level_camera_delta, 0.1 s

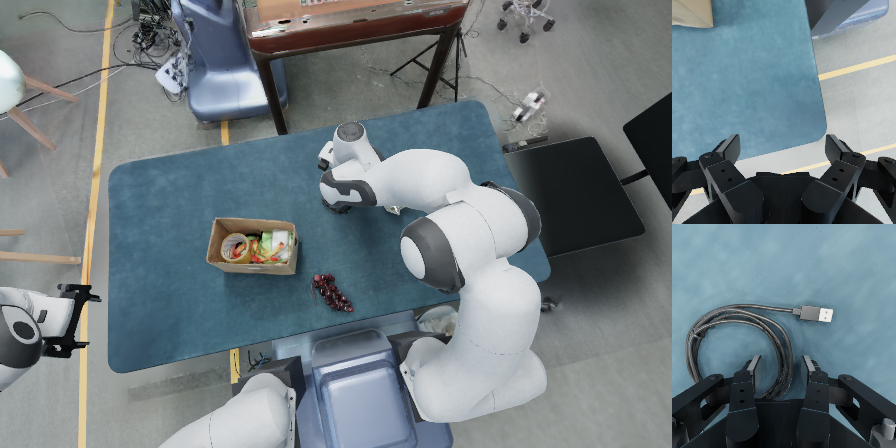R 31 1002 459, -1 100 0, 52 1 85, 40. L -554 735 8, 0 100 -4, -3 -4 -100, 85. Camera 1022, 0 95 31, 100 0 0

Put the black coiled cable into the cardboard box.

R500500506499500499460 L500500500500500500501
